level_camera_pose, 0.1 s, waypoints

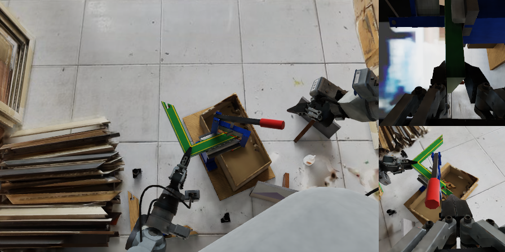R 247 843 374, -61 76 25, 38 -1 93, 0. L 1 1070 341, 38 0 93, 0 100 0, 20. Camera 1190, 0 93 37, 100 0 0
R562711344439576525538499593000 L500768335538500593500600500020

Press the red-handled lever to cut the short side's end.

R556713340439576524537501593000 L500768335538500593500600500000
